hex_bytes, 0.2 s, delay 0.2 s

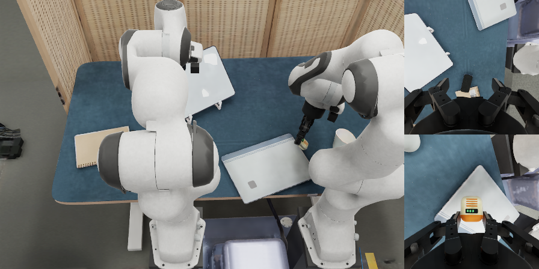R 357 1140 819, -23 93 -28, -39 -35 -85, 42. L -83 939 849, 0 100 -3, -1 -3 -100, 85. Camera 1251, 0 81 59, 100 0 0

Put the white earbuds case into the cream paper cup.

9727B26F273B697526F7F800800800800800800005
